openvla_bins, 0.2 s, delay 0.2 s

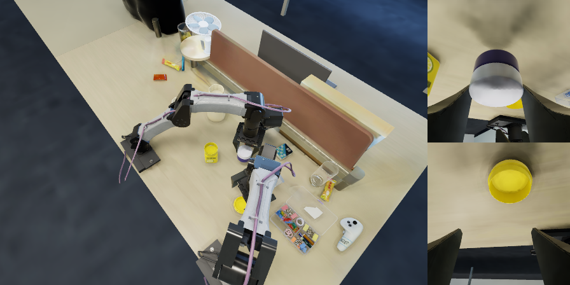R 101 198 779, -4 46 89, 45 80 -40, 86. L 131 36 887, 2 55 83, 93 29 -21, 60. Camera 877, -1 -51 -86

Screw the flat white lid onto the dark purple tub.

128 131 133 128 128 128 255 128 132 135 128 128 128 54
